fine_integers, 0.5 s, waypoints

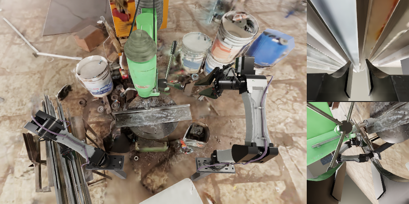R 271 -176 372, 44 70 -57, -32 -47 -82, 51. L 40 547 -84, -33 -17 -93, 45 -89 1, 25. Camera -182 15 1000, 51 3 -86, 3 -100 -2
27101,-17608,37214,-21000,6280,-3051,5109,4039,54676,-8371,29130,6969,-5607,2457

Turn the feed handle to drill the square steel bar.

27101,-17608,37214,-21000,6279,-3051,5212,4638,54806,-1771,29149,7100,-5328,2412
